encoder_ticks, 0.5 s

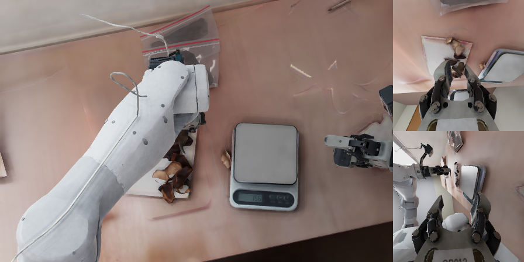R joints -102 -51 101 -94 15 2 69, 396 -252 113, 45 82 -36, -8 -37 -93, 68. L joints 17 -91 4 -45 -7 36 -67, 501 20 69, 3 -1 -100, -10 -100 0, 28. Camera 137 64 1297, 28 -6 -96, -21 -98 0
893,1469,3200,984,2222,2074,2837,68,2244,1012,2097,1541,1967,2462,1284,28

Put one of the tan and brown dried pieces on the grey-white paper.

893,1469,3200,984,2222,2074,2837,68,2289,1036,2112,1669,1981,2287,1316,25
